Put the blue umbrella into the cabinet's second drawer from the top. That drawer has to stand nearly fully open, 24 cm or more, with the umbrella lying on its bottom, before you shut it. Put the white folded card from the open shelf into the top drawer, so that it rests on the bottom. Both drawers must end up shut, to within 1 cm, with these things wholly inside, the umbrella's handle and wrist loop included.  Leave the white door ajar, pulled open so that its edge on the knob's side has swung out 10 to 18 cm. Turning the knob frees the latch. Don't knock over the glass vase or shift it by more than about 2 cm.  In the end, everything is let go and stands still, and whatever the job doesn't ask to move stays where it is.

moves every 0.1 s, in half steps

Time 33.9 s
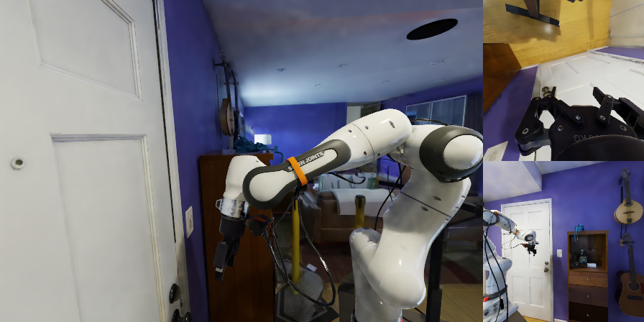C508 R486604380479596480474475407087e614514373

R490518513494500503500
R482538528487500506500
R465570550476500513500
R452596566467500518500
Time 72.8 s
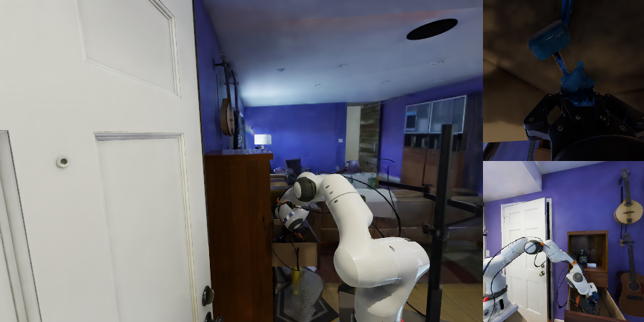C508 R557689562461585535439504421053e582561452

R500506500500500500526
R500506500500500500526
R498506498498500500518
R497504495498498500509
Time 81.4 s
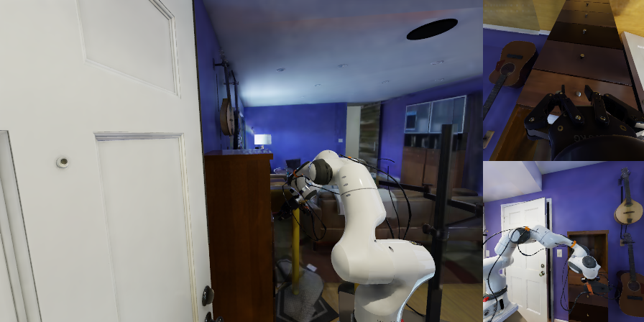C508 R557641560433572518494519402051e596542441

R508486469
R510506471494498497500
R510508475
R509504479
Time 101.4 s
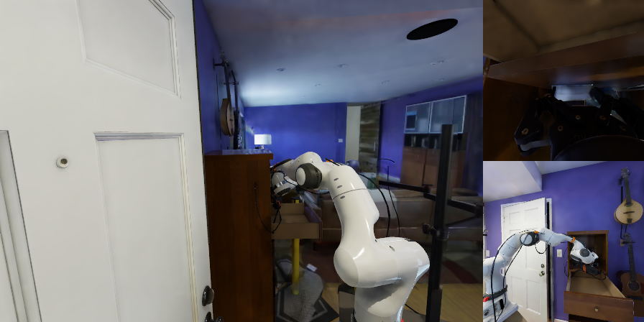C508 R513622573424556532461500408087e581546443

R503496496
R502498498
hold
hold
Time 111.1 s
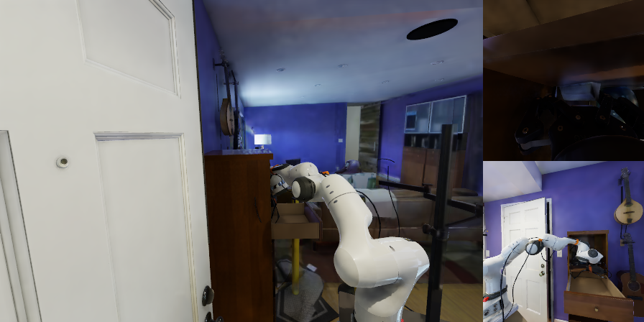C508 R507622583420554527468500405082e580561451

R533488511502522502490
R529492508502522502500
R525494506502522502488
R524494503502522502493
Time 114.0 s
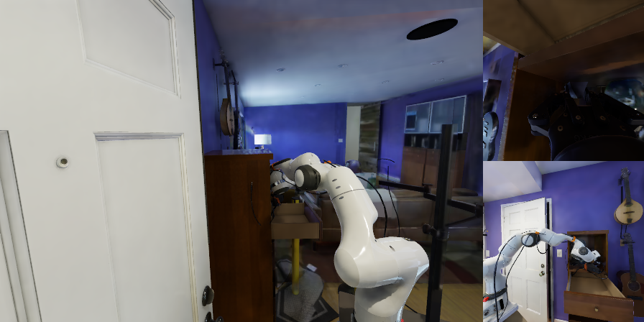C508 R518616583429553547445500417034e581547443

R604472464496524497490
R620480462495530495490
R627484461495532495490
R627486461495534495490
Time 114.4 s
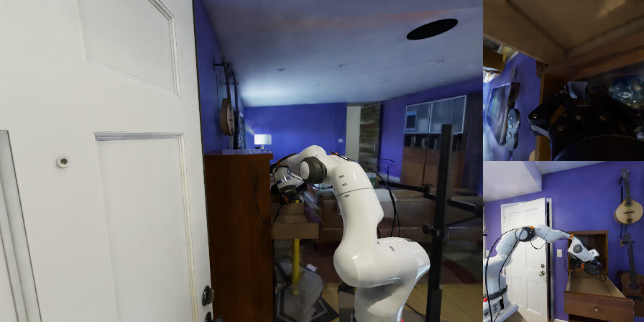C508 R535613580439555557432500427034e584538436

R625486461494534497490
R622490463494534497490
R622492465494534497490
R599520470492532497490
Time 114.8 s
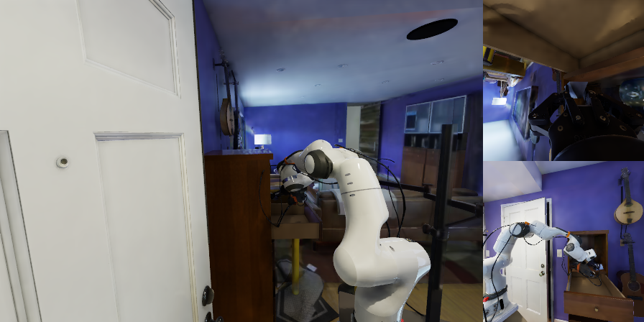C508 R554612576452557566419501441034e587531430

R578546475490528497490
R538574485490520497490
R511590495492512497490
R491598507495508495490
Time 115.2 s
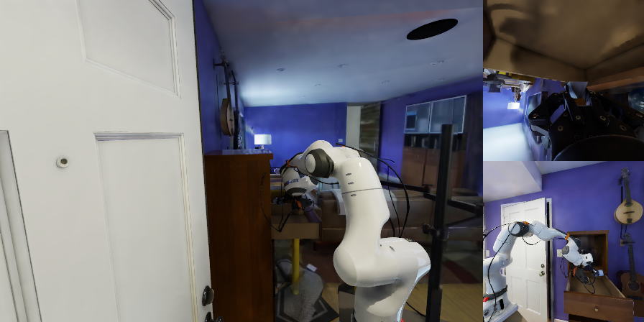C508 R562622572460561568413499450034e587531430

R480602515495506495490
R475602521496504497490
R474596529
R475576535508500501490
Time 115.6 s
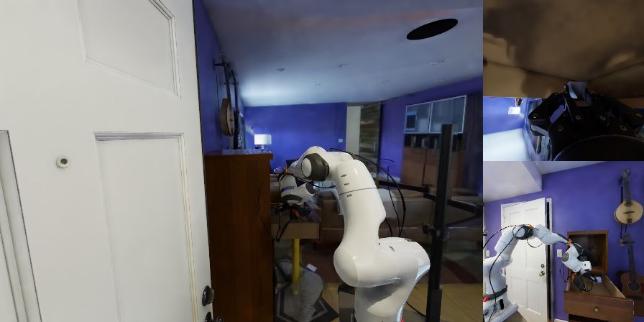C508 R559637569462564566413499451034e585536435

R476562539512500504490
R476548541519496507490
R472540541523492511490
R478524539519492509490
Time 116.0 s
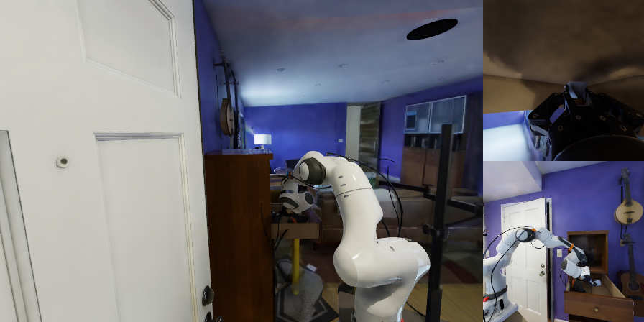C508 R555646570459559570414499450034e584540439

R492510539513496506490
R499500538510498503490
R497492536508498503490
R496492532508498503490
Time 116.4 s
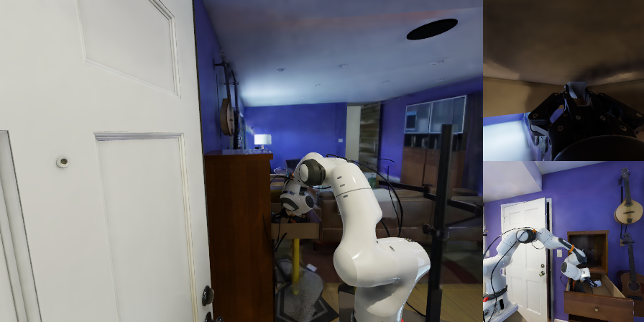C508 R555647571458557571414500449034e584541440

R496496530505498505490
R498500526
R499504518
R501506510
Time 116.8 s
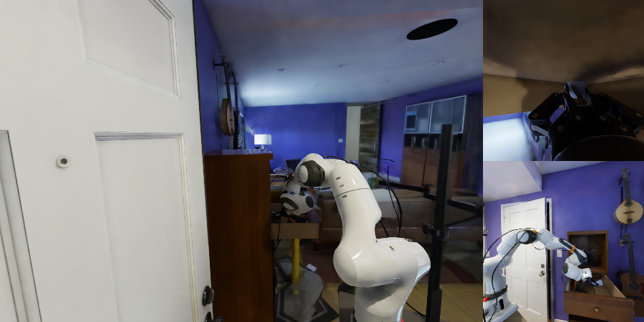C508 R554646574457555572414500448034e585543441

R499504504
hold
R498496498
R499496496
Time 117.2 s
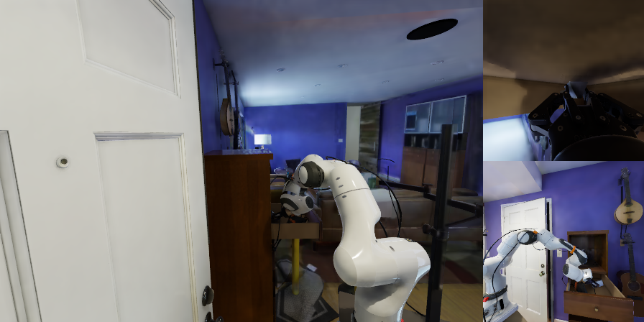C508 R554647575457554572414500448034e585544442

R499496496
R499498496
R499498496
R499498496
R499498496
R499498496
R499498496
R499498496
R499498496
R499498496
R499498496
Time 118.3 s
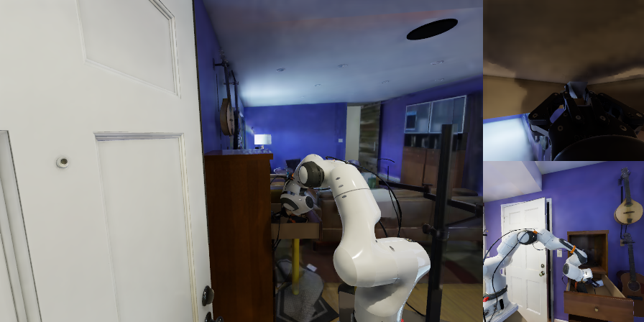C508 R554646575456554572414500448034e585544442

R501498494
R501500494
R501502494
R501502496
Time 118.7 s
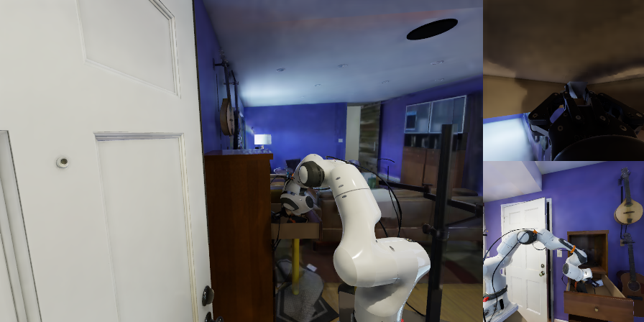C508 R554646575456554572414499448034e585543442

hold
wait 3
R500504500
R500510500502500500490
R500514500
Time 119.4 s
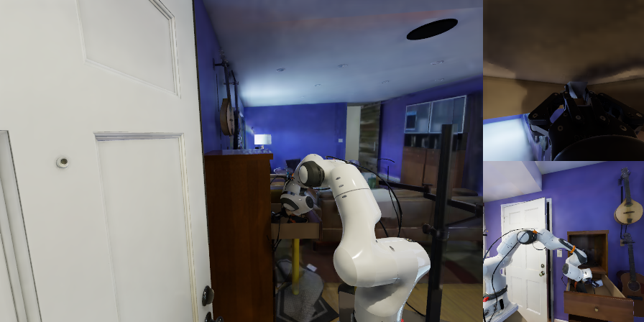C508 R554647574456555571414499448034e585543442

R500516502504500501490
R501514504
R501512508506500501490
R503510508506502501490
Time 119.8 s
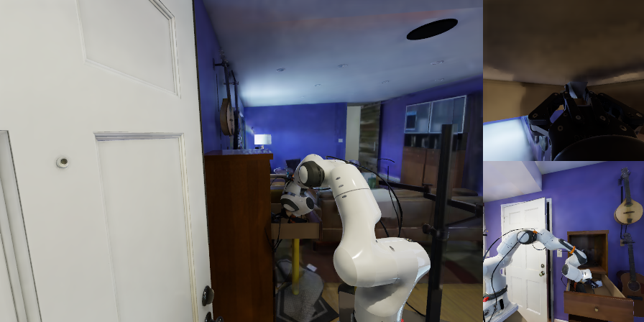C508 R554648573456555571415499448034e585543442

R503508510
R503502508506502499529
R505496507504500499529
R505488505504500499529
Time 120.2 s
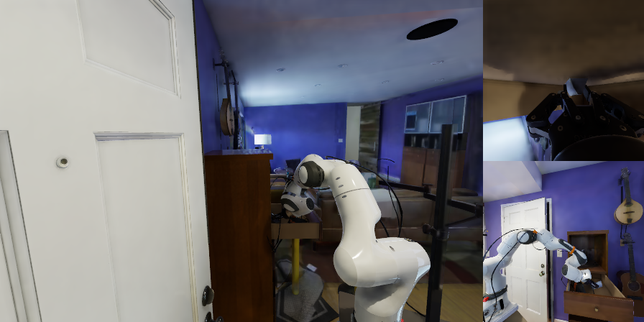C508 R554648573456554572414499448048e584543441

R506480503504500501520
R508456501497500495510
R510434497491498493500
R513408492489494492487
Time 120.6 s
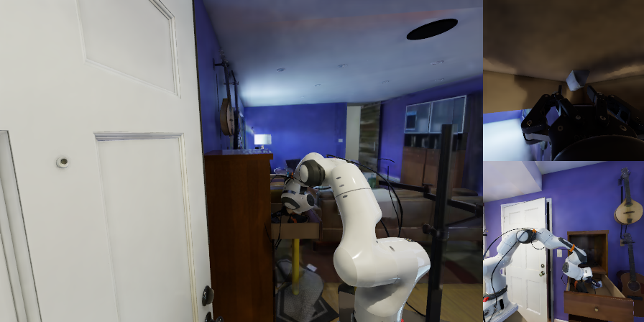C508 R555642574456556570415500447063e585541440

R510390483489490492488
R512376471494480497488
R518368460500472500500
R553390451502462500500
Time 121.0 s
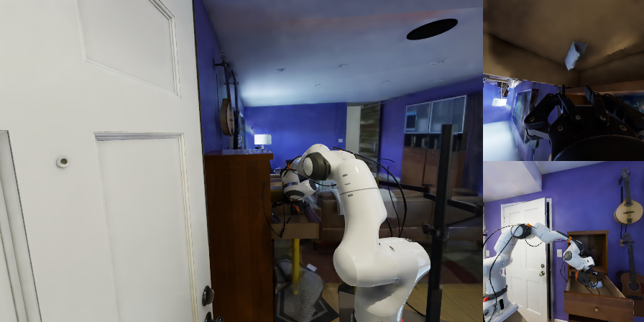C508 R555624573450558564422502437050e587533432

R590416446503458496500
R623452445501456492500
R639480447500456488500
R640494453500454484500
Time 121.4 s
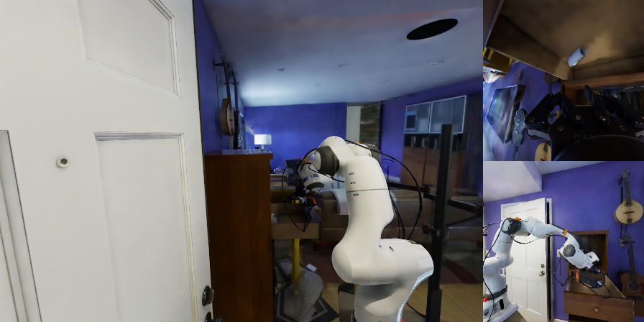C508 R574615565439559552438505422050e595527426

R637500459503454482500
R634498466504452482500
R635494475506452483500
R638494483507452481500
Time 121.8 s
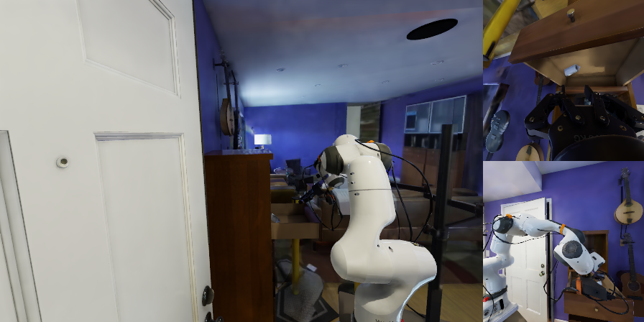C508 R595613556434565538458510410050e603528426

R641498490507452481500
R636518495506454483500
R629536500506454483500
R608568507504460484500
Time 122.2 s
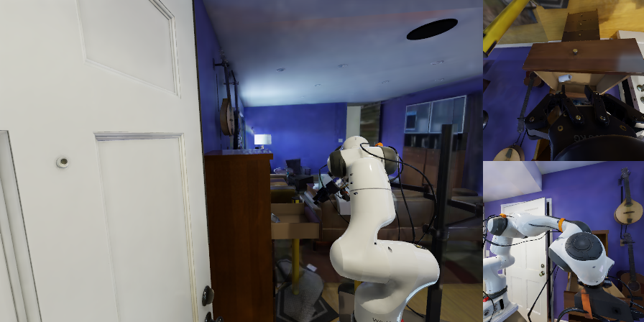C508 R615614551433570525479515403050e610533430

R589590513504464486500
R550600519503472490500
R517600521503478492500
R491590523503484494500
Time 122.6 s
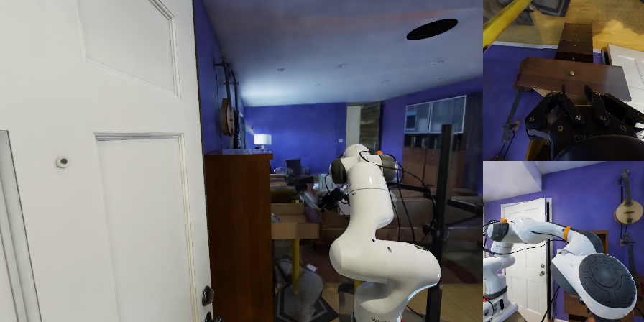C508 R622628550433572518491515402050e615540437

R475580523503490496500
R481552524505494497500
R490528525506496497500
R501512522506498497500
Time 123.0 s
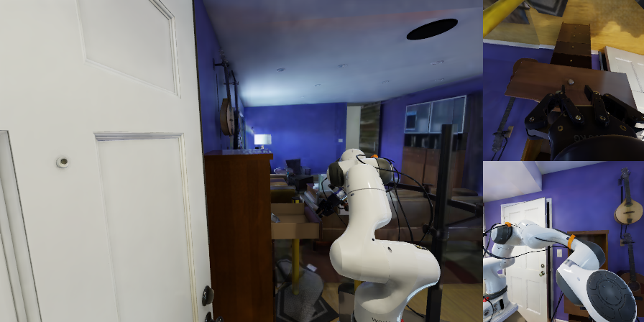C508 R618636551433573515494514401050e614544440

R507502519506498497500
R509502519506498497500
R507502519506498499500
R506502517
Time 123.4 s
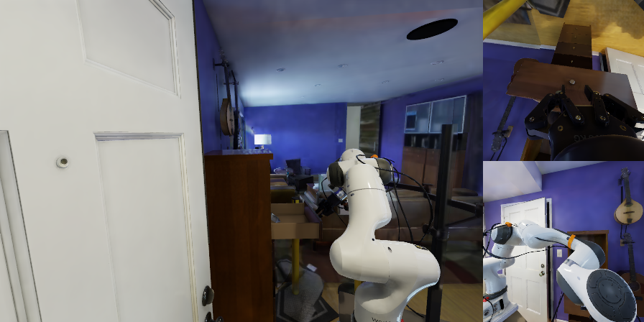C508 R619636552434573515495516401050e614544440

R504504513
R505506511
R503506506
R502504502
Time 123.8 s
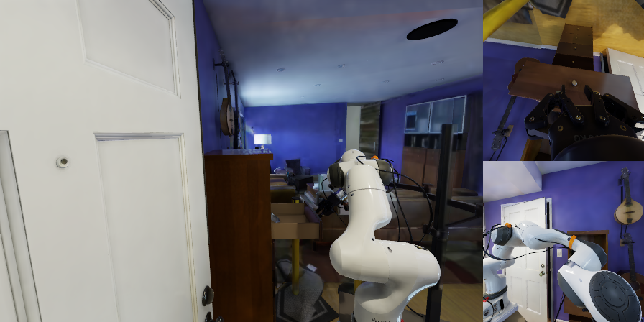C508 R619636553434573516495517402050e615545441

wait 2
R498496498
R498496498
R498496498
R499498496
R499498496
R499498496
R499498496
R499498496
R499498496
R499498496
R499498496
R499498496
R478498497
R458498498
R421498501
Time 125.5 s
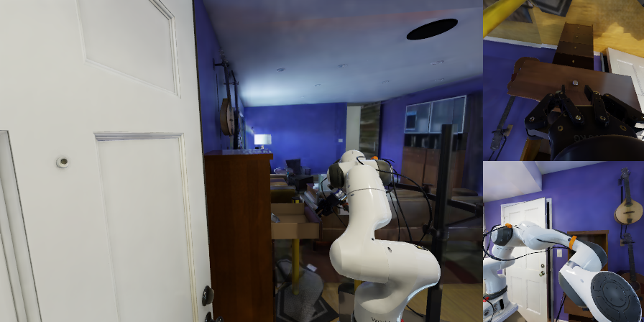C508 R617637553433572515496517402050e614545441

R393498503
R370498506
R348498505
R334496505
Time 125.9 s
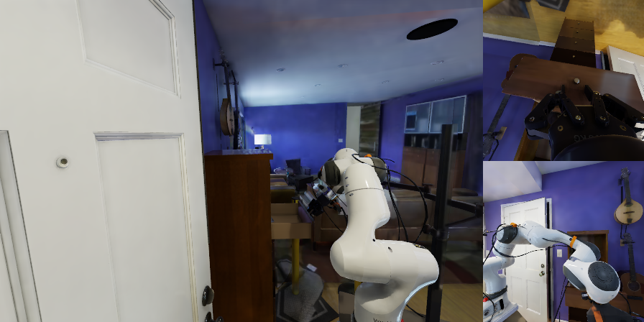C508 R600637554434574514498517401050e608542440

R330496504500506502500
R332496505502506502500
R338496505502508502500
R342496504502508502500
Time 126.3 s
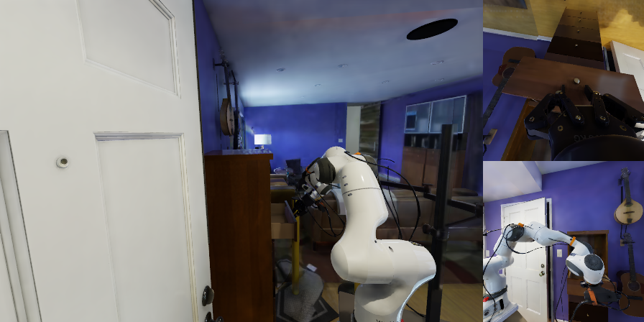C508 R577637556434574514498517402050e600539439

R344496504500508502500
R366496503500508502500
R387496502499506504500
R411496502499506504500
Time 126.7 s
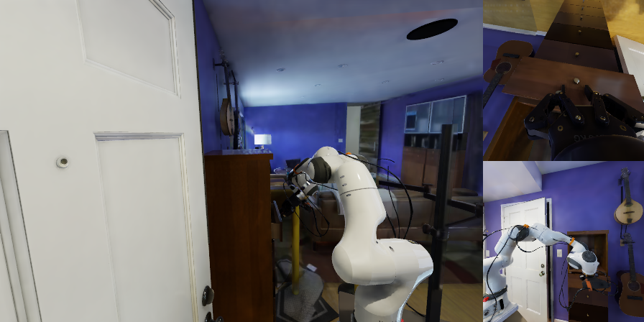C508 R557637556434574514498517401050e593538438

R427496502499506504500
R435498503500508502500
R435498505502508502500
R447498505502506502500
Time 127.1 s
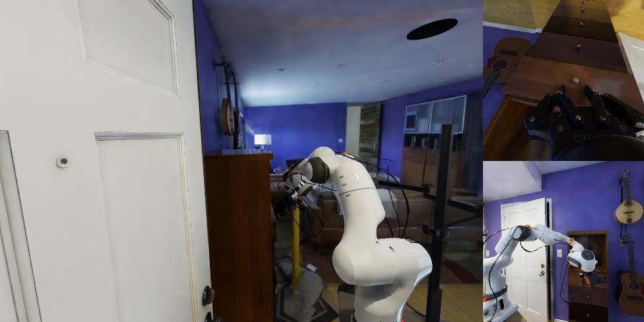C508 R549637556434574514498517402050e591539438

R461498503501506504500
R475498503499506504500
R485498504499506504500
R487500504499506504500
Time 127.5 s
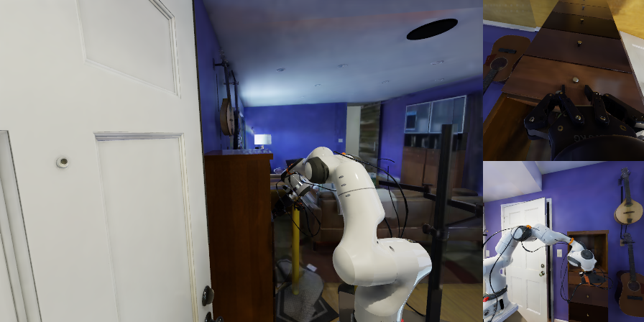C508 R547636556434574514498517402050e590539438

R487500504500506502500
R487500504500506502500
R490500503
R490500501
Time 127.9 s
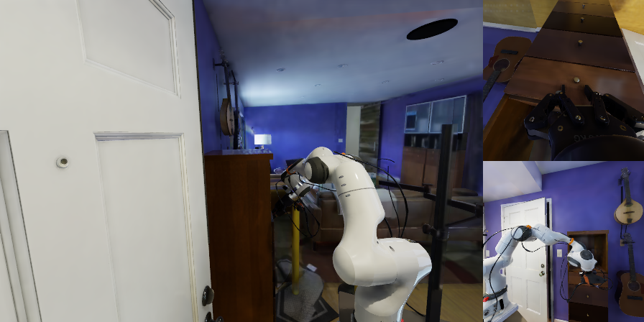C508 R547636557434573516495517402050e589539438

R490498499
R490498499
R490498499
R517492496
R543486494
R580476491500500500536
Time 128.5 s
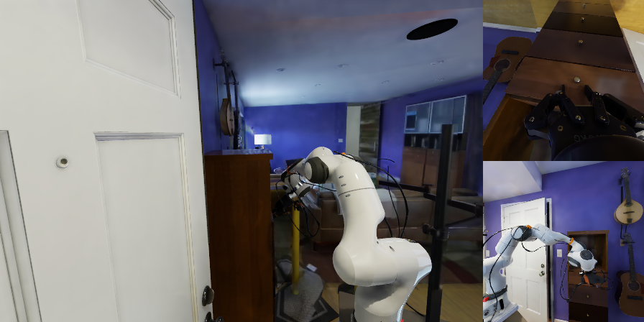C508 R547636557434573517494517402052e590538438

R615468488500498500536
R642462480500498500533
R655458475500496500523
R658460470500494498514
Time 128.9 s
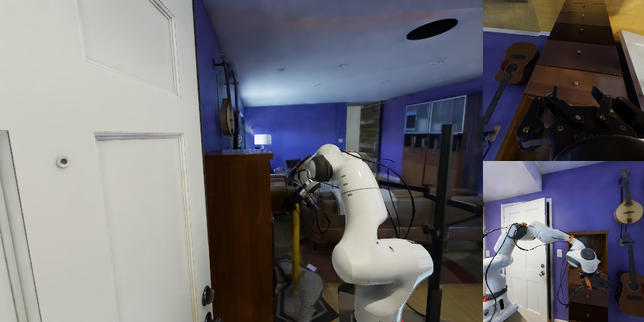C508 R565630558433572519491517402084e595536436

R654460467500492498505
R611476469499492496500
R570490474499492494500
R535502479499490494500
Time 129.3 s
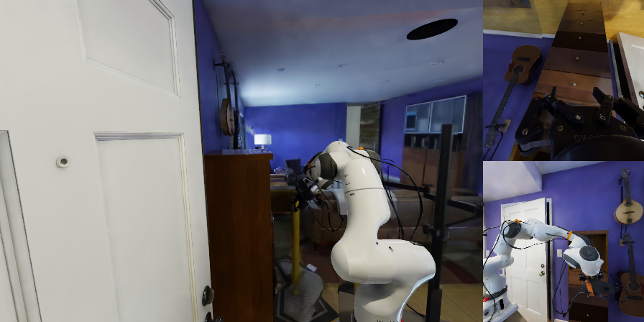C508 R579625556432571520490518402087e600534434

R519508480499490494500
R519510482497490494500
R523510483497492494500
R522506487499494494500
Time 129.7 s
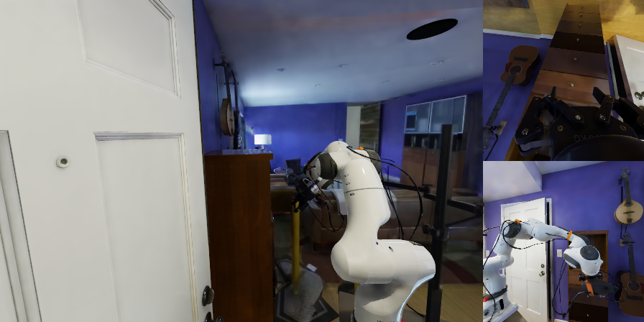C508 R579626554433572517493517402087e600534434

R519502493
R513500496
R506498499
hold
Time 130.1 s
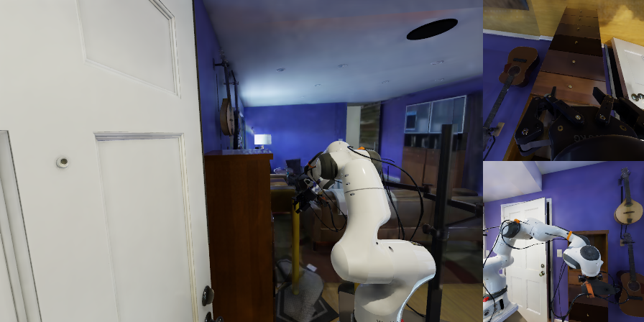C508 R581627554434573516495517402087e600534434

R498496502
R498496502
hold
hold
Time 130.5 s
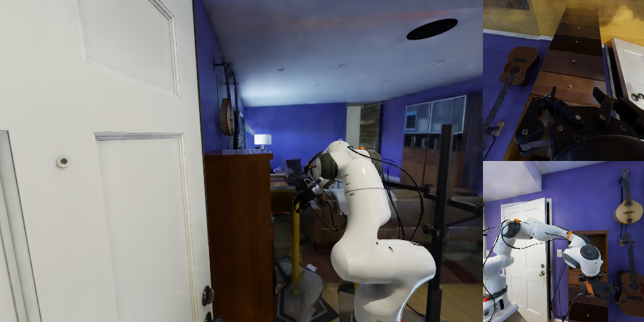C508 R581626554434573516495518402087e600534434

hold
hold
hold
hold
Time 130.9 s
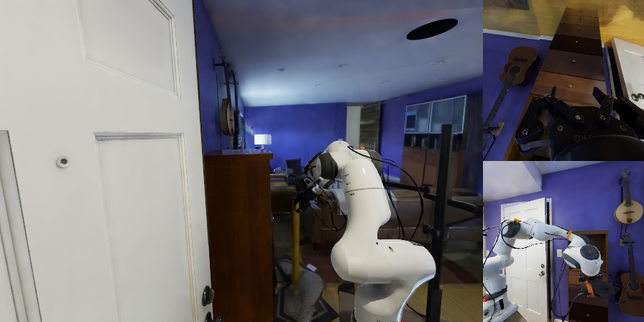C508 R581626554434573517495518402087e600534434

hold
hold
hold
hold
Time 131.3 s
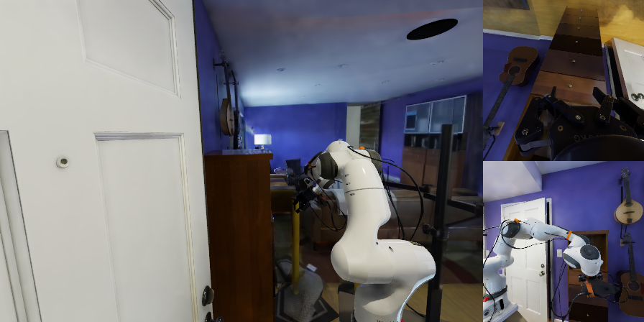C508 R581626554434573516495518402087e600534434

hold
hold
hold
hold
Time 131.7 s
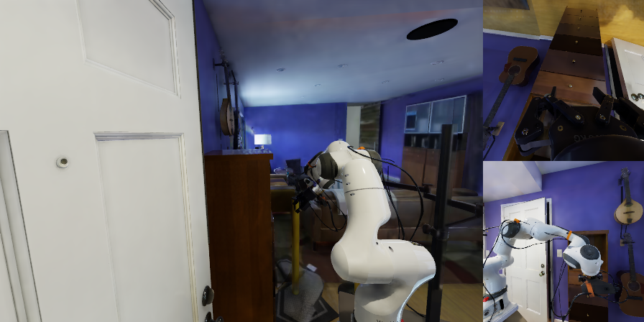C508 R581626554434573516495518402087e600534434

done
